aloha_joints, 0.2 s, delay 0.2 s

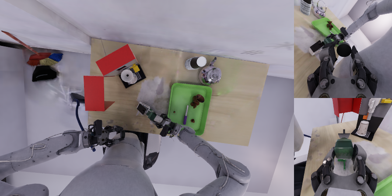R joints -61 -29 -11 -85 -61 2 -57, 177 -139 110, 38 92 -11, 92 -38 -1, 51. L joints 86 -18 -23 -132 35 -17 14, 124 25 297, 20 -97 -15, -73 -25 64, 40. Camera 435 -65 912, -18 -3 -98, 11 -99 1
[1.497, -0.314, -0.398, -2.298, 0.613, -0.297, 0.249, 0.33, -1.068, -0.499, -0.197, -1.490, -1.057, 0.038, -0.997, 0.43]

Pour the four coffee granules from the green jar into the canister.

[1.497, -0.314, -0.398, -2.298, 0.613, -0.297, 0.249, 0.00, -0.961, -0.342, -0.200, -1.864, -1.041, 0.068, -0.411, 0.09]
